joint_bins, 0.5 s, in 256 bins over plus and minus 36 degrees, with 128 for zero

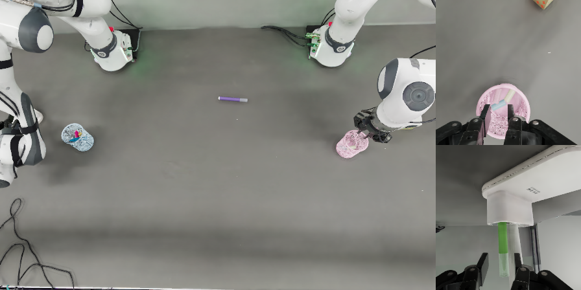R joints -3 45 -20 -96 -27 82 -28, 355 -830 126, -89 -33 -33, 33 -94 5, 34. L joints 47 3 -47 -137 12 131 -144, 460 536 149, -13 12 -98, 71 71 -1, 23. Camera 832 34 1057, -34 -4 -94, -1 100 -4

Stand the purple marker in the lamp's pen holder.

166 60 129 67 111 154 174 118 128 128 128 128 128 128 128 69
